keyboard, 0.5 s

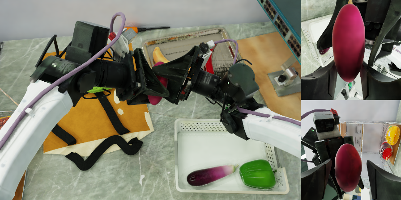R 7 529 338, -92 -11 38, -12 99 -2, 67. L 13 531 292, 82 53 21, 55 -84 -2, 37. Camera 804, -1 89 46, 100 1 0

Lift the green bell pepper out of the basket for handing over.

R> d66 f3 s18 i3 e2 l7 L> a42 f15 s27 i1 e1 j4 x37
